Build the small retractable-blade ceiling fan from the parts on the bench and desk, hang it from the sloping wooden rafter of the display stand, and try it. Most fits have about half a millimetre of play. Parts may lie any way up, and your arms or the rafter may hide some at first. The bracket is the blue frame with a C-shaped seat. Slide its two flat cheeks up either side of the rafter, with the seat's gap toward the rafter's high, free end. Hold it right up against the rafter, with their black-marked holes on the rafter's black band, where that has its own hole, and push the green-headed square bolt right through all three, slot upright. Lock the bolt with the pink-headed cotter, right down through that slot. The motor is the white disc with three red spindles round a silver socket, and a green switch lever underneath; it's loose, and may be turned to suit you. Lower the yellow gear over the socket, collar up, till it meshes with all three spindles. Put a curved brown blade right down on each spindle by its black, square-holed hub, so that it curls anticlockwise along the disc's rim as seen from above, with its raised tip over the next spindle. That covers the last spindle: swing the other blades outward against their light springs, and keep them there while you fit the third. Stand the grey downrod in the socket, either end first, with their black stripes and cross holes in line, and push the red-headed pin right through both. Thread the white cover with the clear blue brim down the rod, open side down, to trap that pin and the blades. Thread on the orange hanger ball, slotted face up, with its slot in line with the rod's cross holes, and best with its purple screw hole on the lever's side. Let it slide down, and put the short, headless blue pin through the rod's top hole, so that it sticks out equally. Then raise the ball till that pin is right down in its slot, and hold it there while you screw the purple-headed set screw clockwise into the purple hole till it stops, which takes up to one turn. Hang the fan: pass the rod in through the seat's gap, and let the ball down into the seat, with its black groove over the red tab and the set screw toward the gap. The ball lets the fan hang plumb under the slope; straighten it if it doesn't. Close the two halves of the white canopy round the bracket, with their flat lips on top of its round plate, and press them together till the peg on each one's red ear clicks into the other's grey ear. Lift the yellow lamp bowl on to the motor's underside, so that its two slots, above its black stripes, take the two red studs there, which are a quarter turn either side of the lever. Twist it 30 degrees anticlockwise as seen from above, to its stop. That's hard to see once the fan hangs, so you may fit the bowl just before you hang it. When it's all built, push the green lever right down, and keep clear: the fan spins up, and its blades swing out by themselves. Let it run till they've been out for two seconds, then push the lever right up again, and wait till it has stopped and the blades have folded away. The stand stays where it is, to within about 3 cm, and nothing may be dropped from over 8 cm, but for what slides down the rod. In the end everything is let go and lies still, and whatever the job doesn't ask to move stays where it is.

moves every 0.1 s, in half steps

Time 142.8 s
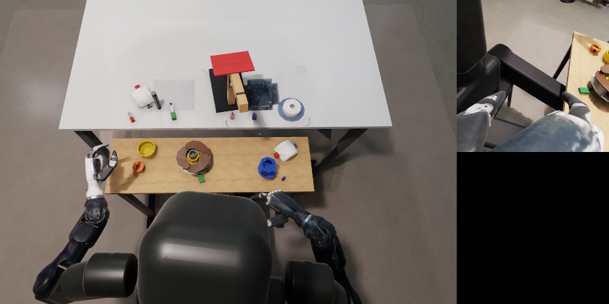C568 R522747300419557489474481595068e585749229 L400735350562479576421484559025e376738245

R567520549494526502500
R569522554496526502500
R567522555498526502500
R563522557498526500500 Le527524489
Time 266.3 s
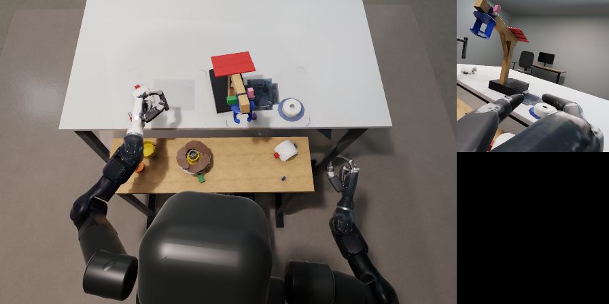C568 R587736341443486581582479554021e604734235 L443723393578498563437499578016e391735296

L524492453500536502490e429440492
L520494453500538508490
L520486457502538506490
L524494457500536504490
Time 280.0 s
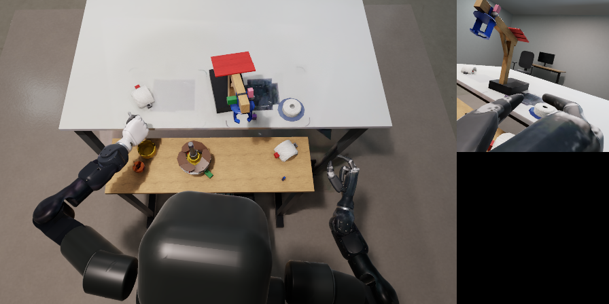C568 R587736341443486581582479554022e604734235 L410761384460562568586499552024e374721291

L495514526
L495510524504502502500
L497508520
L499506516
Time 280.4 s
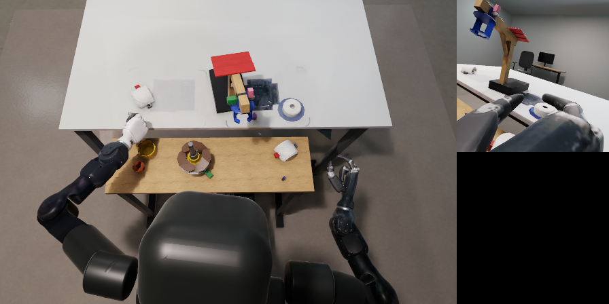C568 R587736341443486581582479554022e604734235 L408764388459560569586500551024e376722293

L499504514504500502500
L499502514
L501504514
L501502514502502502500
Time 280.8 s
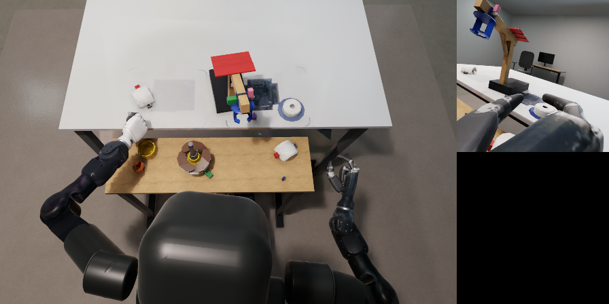C568 R587736341443486581582479554022e604734235 L407766390458559569586501552024e377722294

L501500510
L504496506
L506496504
L506496504
L506496504
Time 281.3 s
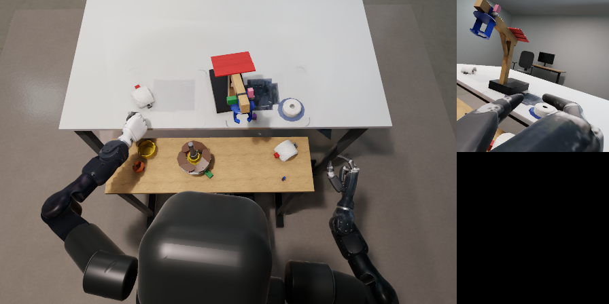C568 R587736341443486581582479554022e604734235 L407766391457558569586502551024e378722294

L504496504
L504496502
hold
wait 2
L496504508
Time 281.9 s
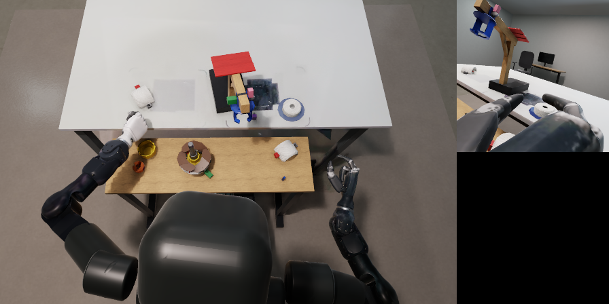C568 R587736341443486581582479554022e604734235 L407766391458558570586501551024e378722295

L493508514502502498500
L495506510
L494508508
L494508508
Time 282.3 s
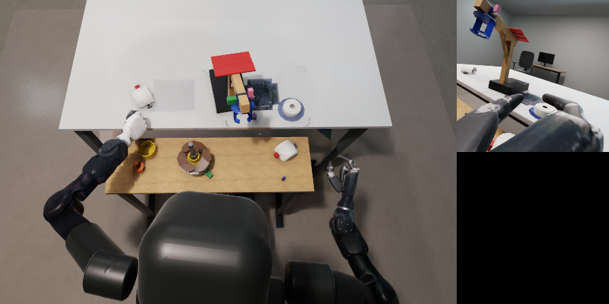C568 R587736341443486581582479554022e604734235 L406767393459558571587500550024e379723295

L495508510
L495508510
L495508510
L495508510
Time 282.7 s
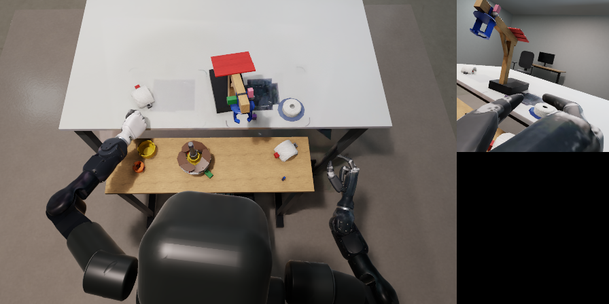C568 R587736341443486581582479554022e604734235 L405769395459558571587500550024e380723297

L496506508
L498502504
hold
hold
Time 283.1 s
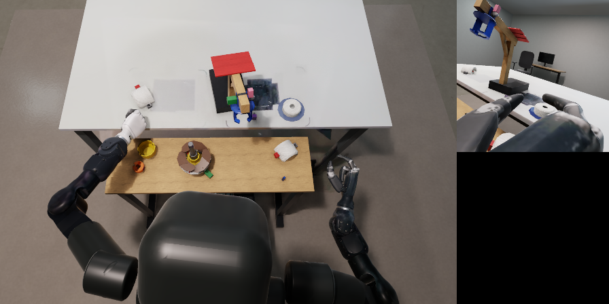C568 R587736341443486581582479554022e604734235 L404769396459558571586500550024e381724297

hold
L500500500500500500472
L500500500500500500472
L500500500500500500492
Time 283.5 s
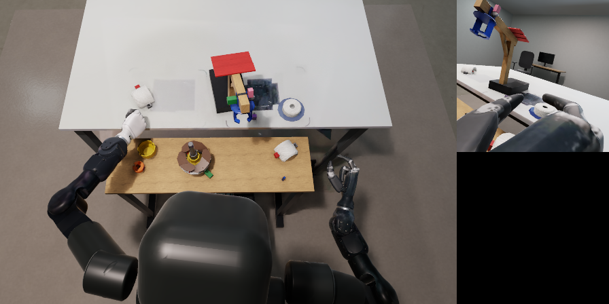C568 R587736341443486581582479554022e604734235 L405769396459558571587500550013e381723297

L500500500500500500492
L500500500500500500492
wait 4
L500480500
L500458500
L507436486500512500492
L513420475502526500492
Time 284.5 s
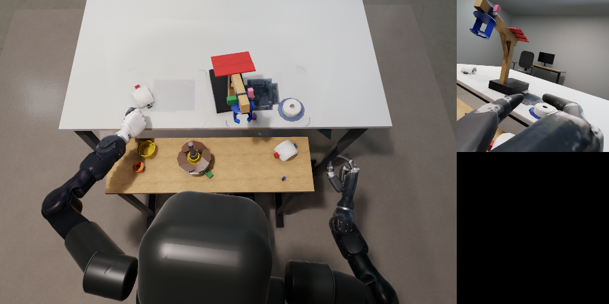C568 R587736341443486581582479554022e604734235 L407762394464558573590500545013e378720296

L516430459504532502492
L517446449504532502492
L510474459502520502492
L512492453500520502492
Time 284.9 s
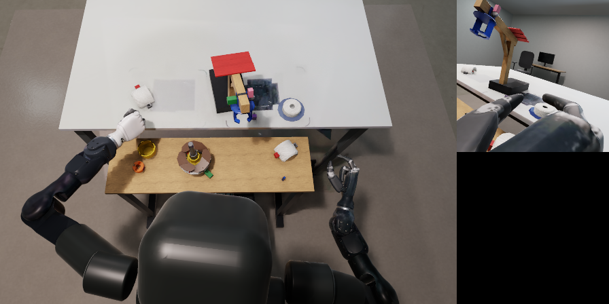C568 R587736341443486581582479554022e604734235 L412752387479555580596498526013e370712291

L527494440500528502492e471468474
L520494453500522502492e477470481
L516498453500522502492
L529498446502528500492
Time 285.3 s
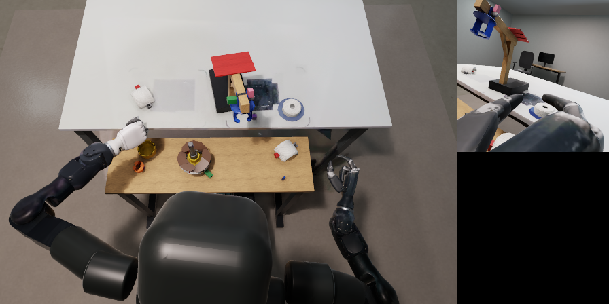C568 R587736341443486581582479554022e604734235 L418750378494554584600498509013e366708288

L524504455500520500492
L521512451498520500492
L533512444500528500492
L526512453500522502492
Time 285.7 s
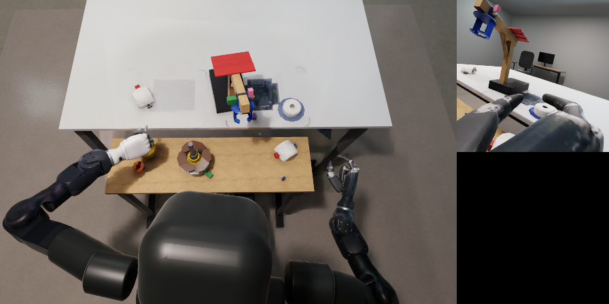C568 R587736341443486581582479554022e604734235 L425751368508553584600499491013e365707285

L526518453500520502492
L535520446502526500492
L530520452500522498492
L530524454498522500492
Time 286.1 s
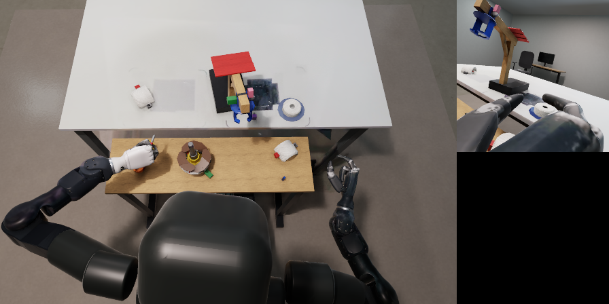C568 R587736341443486581582479554022e604734235 L430754360521552583597499476013e364708283

L537528450500526500492
L534526456500522498492
L538530458498522498492
L544534454500528500492
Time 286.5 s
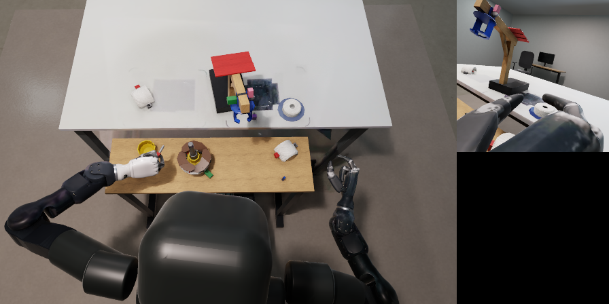C568 R587736341443486581582479554022e604734235 L438759351536551578591500459013e365710283

L538530462500524498492
L540534468500522498492
L544536470502526500492
L541530474500522498492
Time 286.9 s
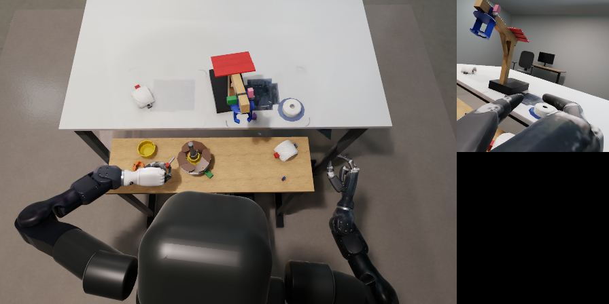C568 R587736341443486581582479554022e604734235 L445765344549550571582500443013e368715285

L540524490500518498492
L536520502502518498492
L536516504502516498492
L530514504502514498492
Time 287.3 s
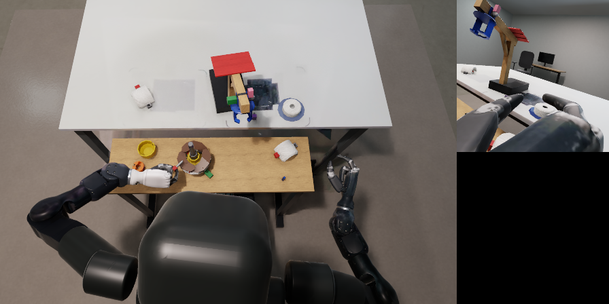C568 R587736341443486581582479554022e604734235 L451770343557550565575500434013e372719290

L526510503500512500492
L521506509
L517500511
L513502511
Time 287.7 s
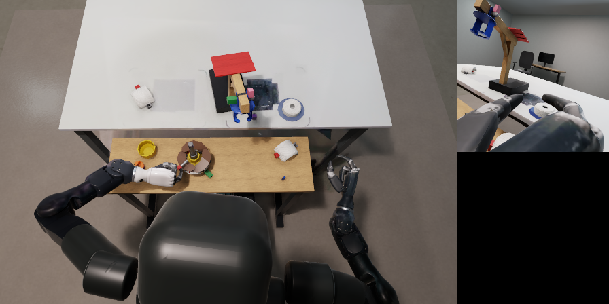C568 R587736341443486581582479554022e604734235 L455770344560549563573500431013e375720293

L513502511
L513502511
L508502508
L504502504
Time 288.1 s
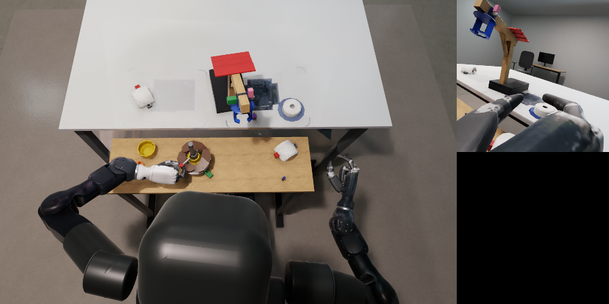C568 R587736341443486581582479554022e604734235 L456770346560549563573501431013e377721294

hold
hold
hold
hold
hold
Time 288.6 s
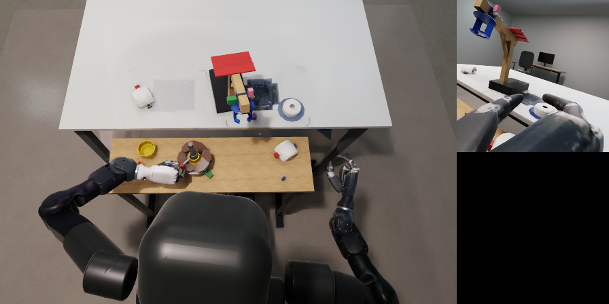C568 R587736341443486581582479554022e604734235 L457771346560549563572500431013e377721294

hold
L502498502502500498492
L504498504504498498492
L506498508
L505498510
L504496508
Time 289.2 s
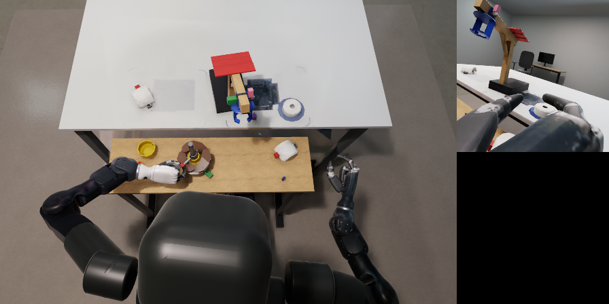C568 R587736341443486581582479554022e604734235 L457771347560549564573501431013e378722295

L504496508
L506496508
L506498506
L506500508
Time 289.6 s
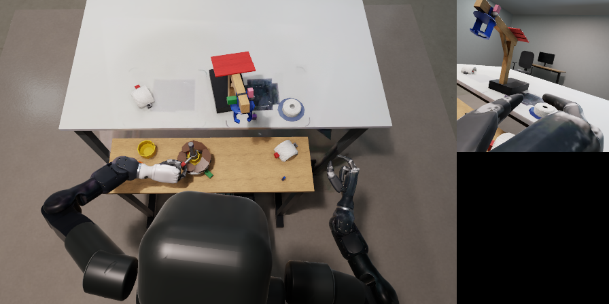C568 R587736341443486581582479554022e604734235 L458771347560549564573501431013e379722295

L509500510
L511498511
L511496511
L506498508
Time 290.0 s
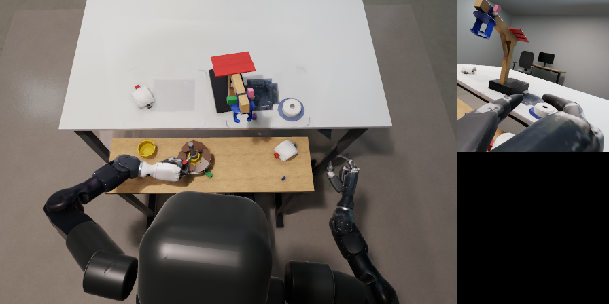C568 R587736341443486581582479554022e604734235 L459771349560548564573501432013e380722297

L504498504
L504498502
L504498502
L502498502
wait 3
L504500504
L509502510502498498492
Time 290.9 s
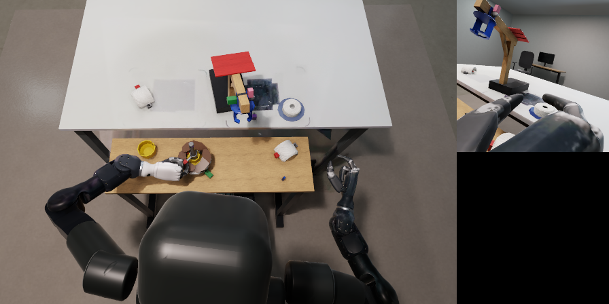C568 R587736341443486581582479554022e604734235 L460771350560548564573501432013e380723297

L513500511
L513500511500500500492
L513500511
L511500513
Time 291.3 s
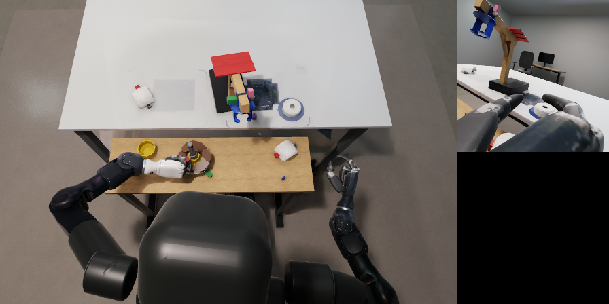C568 R587736341443486581582479554022e604734235 L462771352559548565574501432013e382724299

L508500508
L508498508
L509498510
L506500508
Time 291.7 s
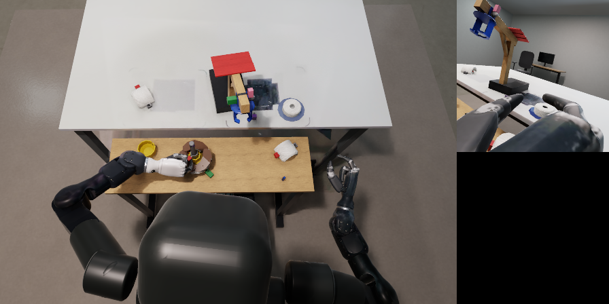C568 R587736341443486581582479554022e604734235 L464771354559548565573501432013e384724300

L504500504
hold
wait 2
L500500502500500500518
L500500502500500500518
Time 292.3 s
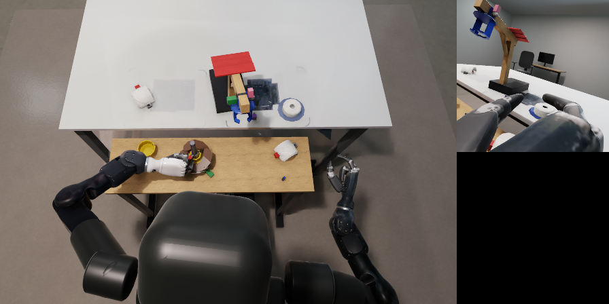C568 R587736341443486581582479554022e604734235 L464771354560547565573501432016e384724300

L500500502500500500509
hold
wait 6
L494494492
L487490487
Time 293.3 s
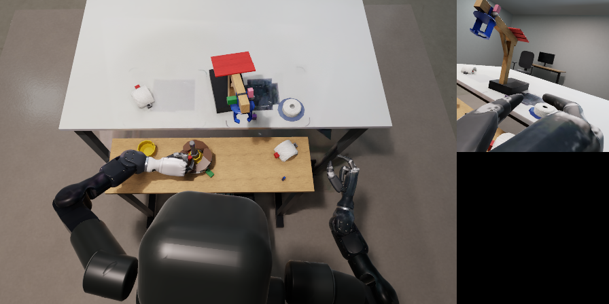C568 R587736341443486581582479554022e604734235 L464770354560547565573501432019e384724300

L485490485
L488496493
L490498493
L489496491
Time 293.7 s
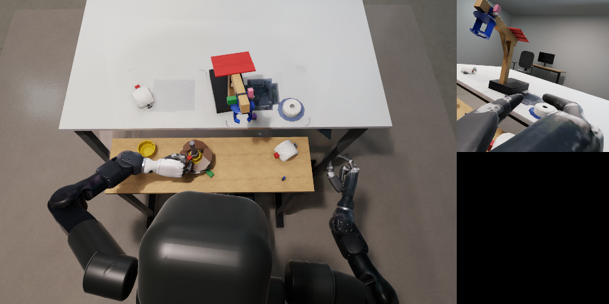C568 R587736341443486581582479554022e604734235 L462769352560547565573501431019e382722299

L489496489
L487496489
L489496491
L492500494
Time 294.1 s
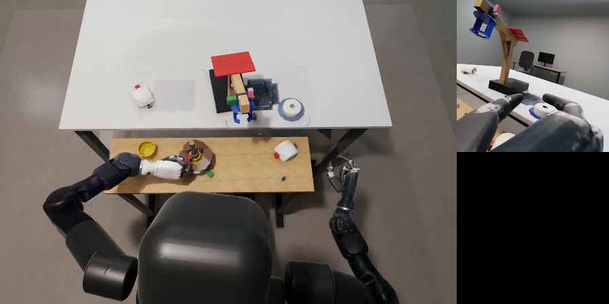C568 R587736341443486581582479554022e604734235 L460768350560547564573501431019e380721298

L496500498
hold
hold
hold
L490474493510504499491
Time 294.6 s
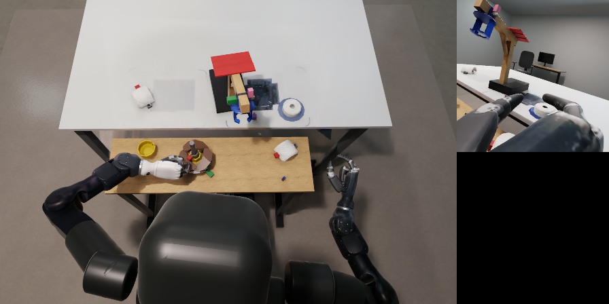C568 R587736341443486581582479554022e604734235 L460767350560547565572502431019e379721297

L479446483522508501491
L479478487526510503489
L486520495520508503491
L496544492512506501500
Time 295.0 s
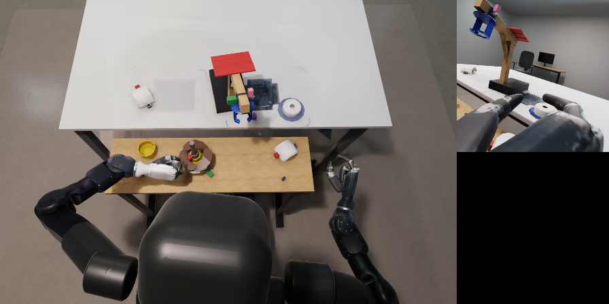C568 R587736341443486581582479554022e604734235 L457764349563537568568514428004e376719295

L503534490508504500505
L510524497504504500496e518532493
L514518507e520530497
L517514511
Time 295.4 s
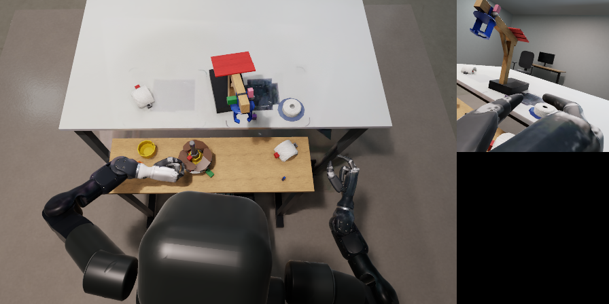C568 R587736341443486581582479554022e604734235 L458769349565535568567516428000e379724294

L514512507502502498500
L512510507
L512508507
L513508509
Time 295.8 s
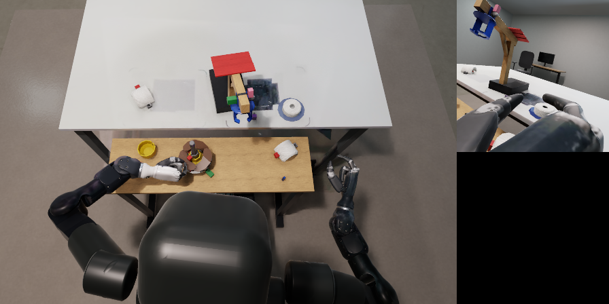C568 R587736341443486581582479554022e604734235 L460771350565535568567516428000e381726295

L510504505
L508500502
L506498502
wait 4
L502502500502502502500
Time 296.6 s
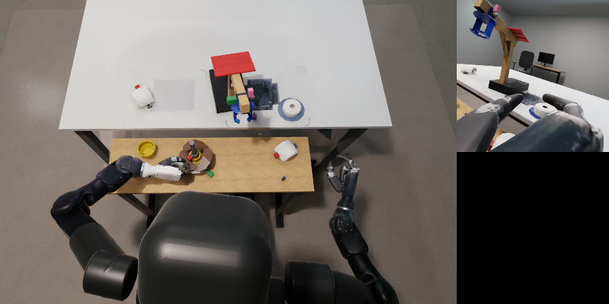C568 R587736341443486581582479554022e604734235 L461772351565534567567516427000e382727296

L504504502
L506498506
L508496508502500500500
L506496506
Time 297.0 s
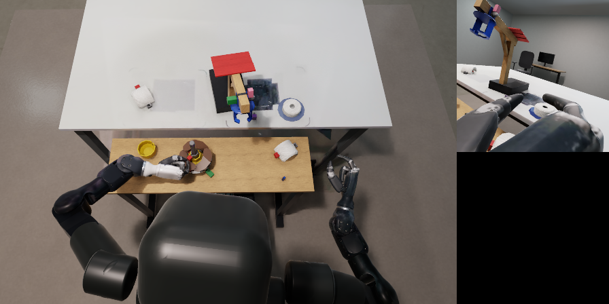C568 R587736341443486581582479554022e604734235 L462771352566534567566517427000e383727296

L504500506
L504500508
L504502508
L506502506
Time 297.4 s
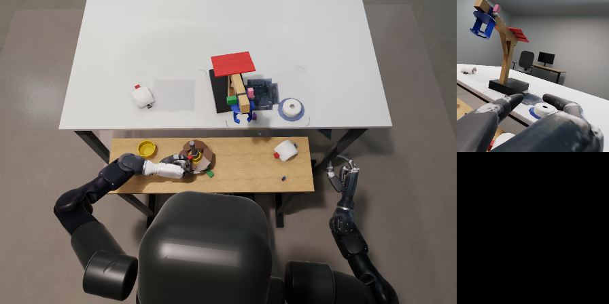C568 R587736341443486581582479554022e604734235 L463771353566533568566518427000e384727297

L504502502
hold
hold
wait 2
L496504496
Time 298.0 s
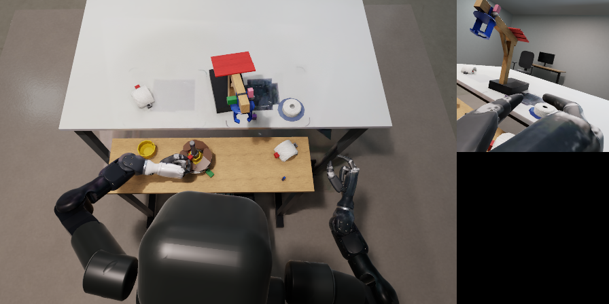C568 R587736341443486581582479554023e604734235 L463771353566533568566518427000e384727297

L492504492
L487502489
L487502491
L485502491
L485502489
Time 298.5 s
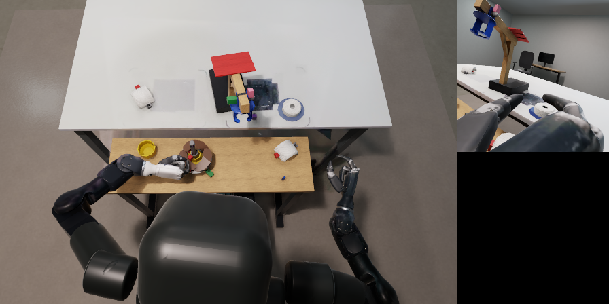C568 R587736341443486581582479554023e604734235 L461771352565534568566518427000e383727296

L487502489
L492502492
L494500496
hold
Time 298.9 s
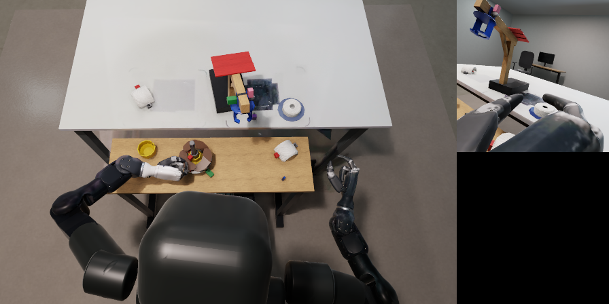C568 R587736341443486581582479554023e604734235 L460771351565534568566518427000e382727295

hold
hold
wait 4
R487498521499500486506 L483498481498496494500
R476498541496500470506 L466496460495490488500
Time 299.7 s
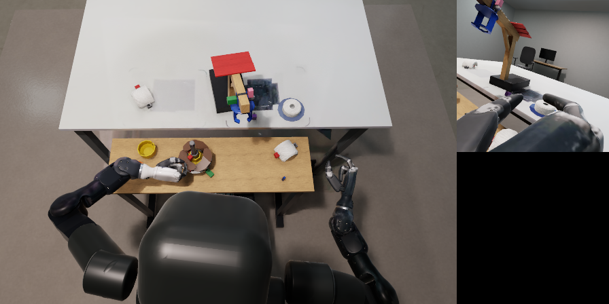C568 R585737342442492581580474554023e604734237 L459770349565532569568516428000e380727293

R473488552498500464508 L455494450491482480500
R473476550500500462507e496510542 L455490448487478475500
R474474545500500462509e496506538 L464484456485476473500e477530411
R474474541500500466508 L472482463485476473500e489536412
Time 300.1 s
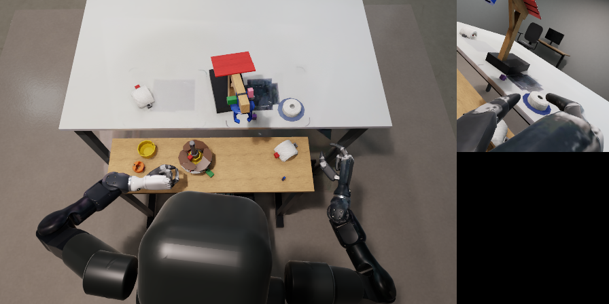C568 R581736351443510582571455555031e604735244 L452765342560525576579499439000e374729280

R470478540500500466510 L480480471482476471500
R472474538500500464508 L491480474482478471500
R476474535500500462509 L491472486484478471500e507530440
R478474535500498462507 L492464492484480471500e513534441
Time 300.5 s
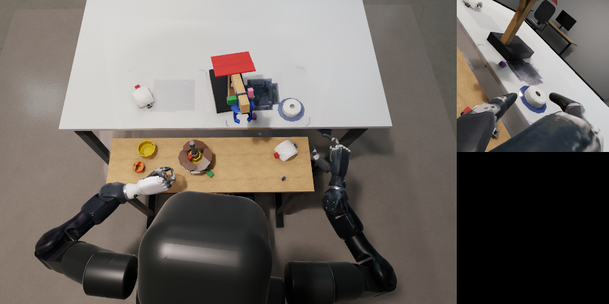C568 R575734357448526581557440556039e605733251 L449758340552521583585477453000e374733268

R478476535500498462509 L494466496482480469500
R478478535500500462508 L498466498482480469500
R478480533500500462510 L496466504482480469500
R476480531500498462508 L494464508482482469500e526534461
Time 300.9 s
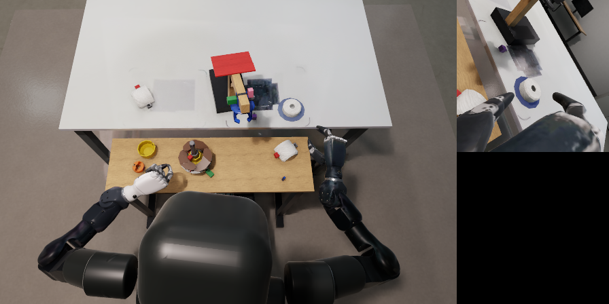C568 R571733363457541580540428558047e606730259 L448750342544521587583454469000e376737261

R478482531500498462509 L493466512482482471500e530536462
R480482533500500462507 L493464514482480467500
R480486533498500462509e441568513 L493468514480484469500
R475504527497502472508 L491468517482484471500
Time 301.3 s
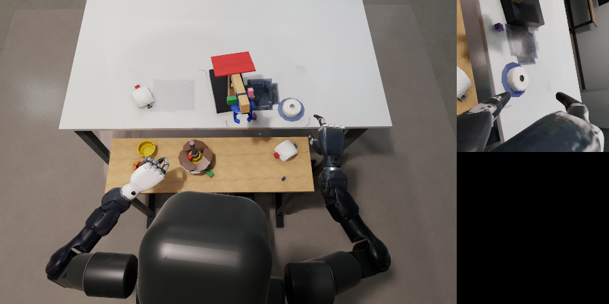C568 R569730369472552580516420558055e603734264 L445742346537524590574434487000e380742256

R465522522493500472510 L487470519482484471500e525524483
R473508525496500468507e468522530 L485474517482486469500e529526482
R478498529500500468509 L483478517482486467500
R474502529498500468508 L483482517482486467500
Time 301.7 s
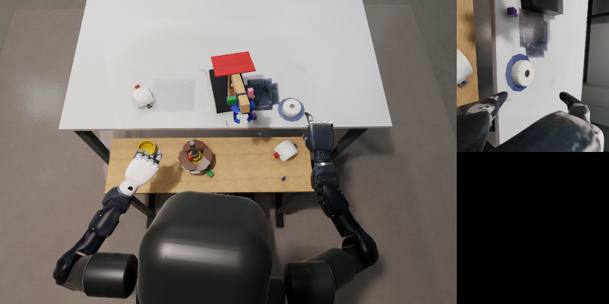C568 R565734373486561578496421561063e598737269 L441737350533528590559419503000e384746254

R478504529498500464509 L483486517482488469500
R480502529498500464507 L481486517482488469500
R480506529498500464509e474508533 L477490515482488469500
R482506529498500466508e468514532 L477492513482488467500
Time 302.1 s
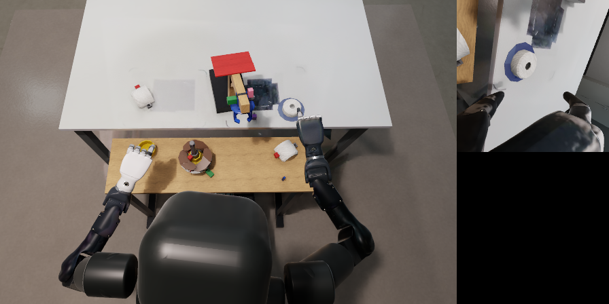C568 R562736378504564577475426563072e595737275 L436735353532533589539410519000e387748253

R476514529496500468509 L477498511482488467500
R475518527496500466507 L476498509482490467500e531522488
R478516529498498464509 L476502507482490467500e533522484
R482514529498500464508e463514528 L478506503484492465500
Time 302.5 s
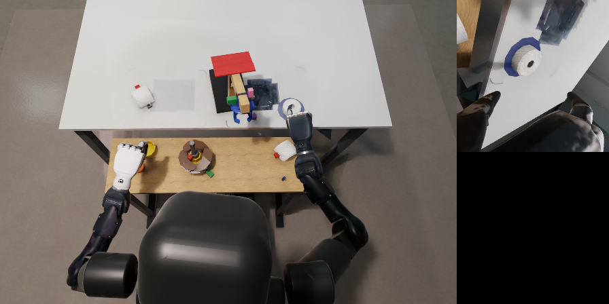C568 R559741382521562576457436564080e591737281 L431735355534537587516407533000e391751251

R484518529496500462507e455522524 L480510501484492465500
R475528527496500468505 L476512499482492467500
R475534525496500468500 L478510497484492465500
R481530527496500464500 L478512495484494465500e533518480
